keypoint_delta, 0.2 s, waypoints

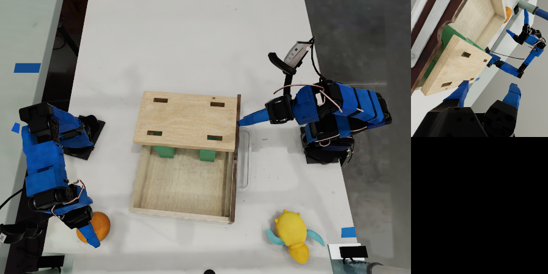R 80 448 226, -86 51 -4, -42 -73 -54, 57. L -259 565 63, -1 100 5, -45 -5 89, 88. Camera 635, -1 92 39, 100 1 0

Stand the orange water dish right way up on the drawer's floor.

R503500502499500506498496495 L494506497503497509495501496
